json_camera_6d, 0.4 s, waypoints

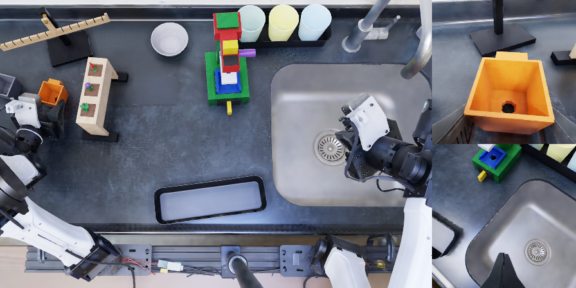R 236 -13 671, -37 -27 89, 79 -59 15, 0. L -419 -106 907, 20 -81 55, 98 20 -5, 53. Camera 885, 0 -24 -97
{"right": {"position": [0.236, -0.013, 0.671], "rotation": [-0.485, -0.763, -0.428, 0.793, -0.590, 0.152], "gripper": 0.000}, "left": {"position": [-0.419, -0.106, 0.907], "rotation": [0.072, -0.550, -0.832, 0.978, 0.204, -0.050], "gripper": 0.053}}

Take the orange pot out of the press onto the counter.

{"right": {"position": [0.236, -0.013, 0.671], "rotation": [-0.484, -0.762, -0.429, 0.793, -0.590, 0.152], "gripper": 0.000}, "left": {"position": [-0.419, -0.105, 0.911], "rotation": [0.071, -0.553, -0.830, 0.978, 0.203, -0.052], "gripper": 0.012}}
